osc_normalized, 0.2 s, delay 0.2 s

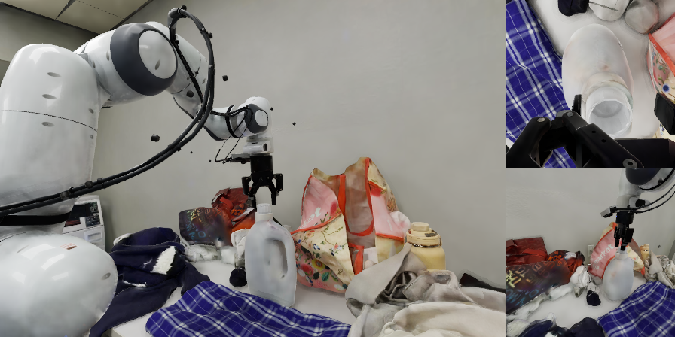R 619 70 297, 0 0 -100, 89 -46 0, 72. Camera -80 -424 445, 80 60 -3, 60 -80 -6

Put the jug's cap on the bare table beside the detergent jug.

[-0.032, -0.019, -0.001, 0.000, 0.000, 0.000, -0.63]
